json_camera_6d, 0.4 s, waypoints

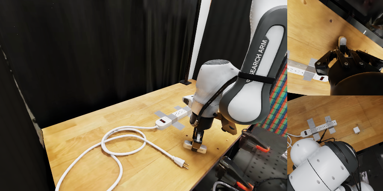R 209 207 585, -3 89 46, -37 42 -83, 29. Camera 460, 3 -89 -45
{"arm": {"position": [0.209, 0.207, 0.585], "rotation": [0.929, 0.190, -0.318, -0.370, 0.415, -0.831], "gripper": 0.029}}

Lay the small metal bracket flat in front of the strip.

{"arm": {"position": [0.214, 0.182, 0.578], "rotation": [0.940, 0.178, -0.292, -0.341, 0.422, -0.840], "gripper": 0.000}}
